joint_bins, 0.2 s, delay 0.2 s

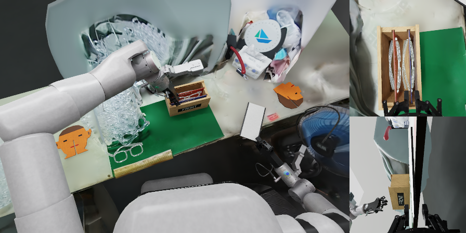R joints -32 47 -15 -67 115 20 64, 280 -384 1, 90 43 -1, -1 -1 -100, 24. L joints -106 12 123 -72 -79 35 -38, 481 -42 145, 5 -39 -92, -99 -12 0, 10. Camera 119 20 844, 37 -5 -93, -15 -99 0

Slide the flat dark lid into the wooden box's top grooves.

127 128 129 126 128 128 126 0 128 128 128 128 128 128 128 36
